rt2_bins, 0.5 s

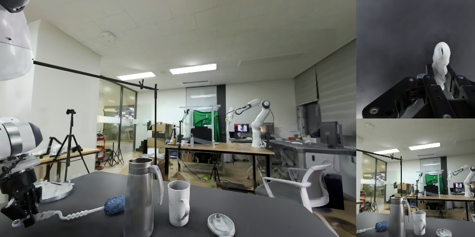R 387 348 34, 21 -21 -95, 69 73 -1, 21. Camera 190 -279 344, 91 42 8, 42 -91 1

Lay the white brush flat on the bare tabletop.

0 128 128 127 128 128 128 255
